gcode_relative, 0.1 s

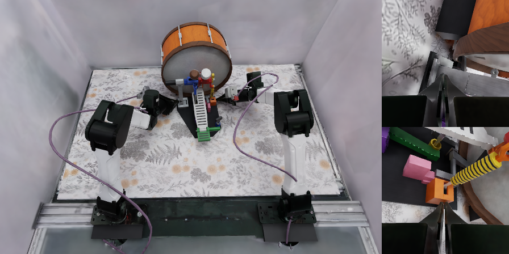R 514 -92 32, 8 96 -27, 84 8 53, 0. L 503 113 35, 82 -34 -45, 30 -41 86, 0. Camera -126 23 853, 51 2 -86, 0 -100 -2

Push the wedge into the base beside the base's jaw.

T1 G91 G1 X0.3 Y-4.4 Z0.4 A0.1 B0.2 C0.0 S0.0
T2 G91 G1 X-0.3 Y6.9 Z-2.8 A0.4 B0.3 C0.6 S0.0
